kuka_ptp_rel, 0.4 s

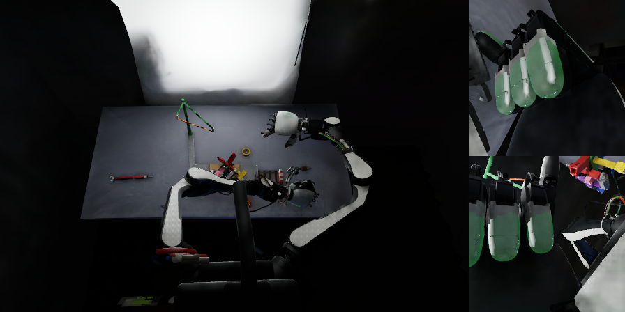R joints -32 -64 101 -73 72 -3, 481 -180 170, -33 38 -86, -31 -91 -28, 85, tips 25 125 70, 31 14 81, 15 70 -3, 30 67 -19, 44 66 -31. L joints 29 -128 91 88 -17 64, 317 -312 38, 67 -38 -64, -49 -87 1, 16, tips 8 -95 84, 7 -52 87, 16 -80 19, 36 -79 13, 54 -79 7. Camera -132 25 1203, 46 -3 -89, -1 -100 2

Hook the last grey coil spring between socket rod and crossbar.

R: PTP_REL {A1 1.82, A2 -0.60, A3 -2.60, A4 -1.48, A5 -4.38, A6 5.65}
R: GRIP(82.0)
L: PTP_REL {A1 -0.44, A2 5.79, A3 -7.33, A4 2.13, A5 1.37, A6 -3.38}
L: GRIP(0.0)
